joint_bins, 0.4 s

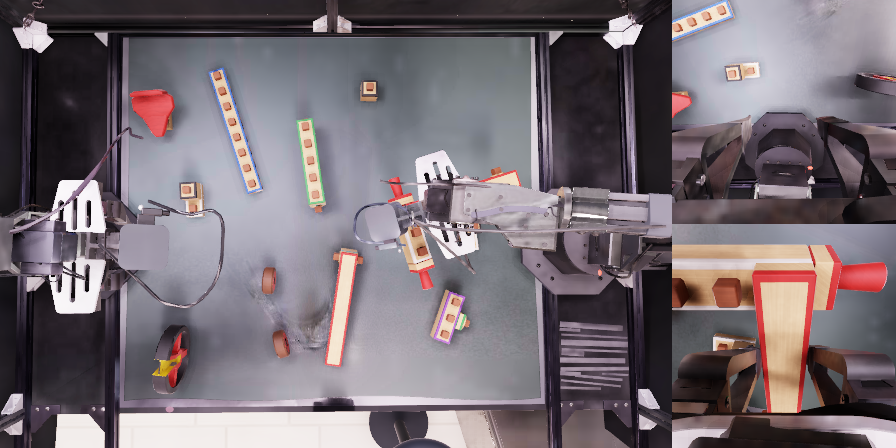R joints -6 -5 21 -6 79 -22, 61 -174 154, 7 -9 -99, 95 29 4, 31. L joints -3 -33 23 1 97 -5, -1 284 267, -1 -3 -100, -100 1 1, 54. Camera 0 -1 846, 4 -1 -100, -1 -100 1

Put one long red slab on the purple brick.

151 124 134 121 122 105 0 129 128 128 128 128 129 255
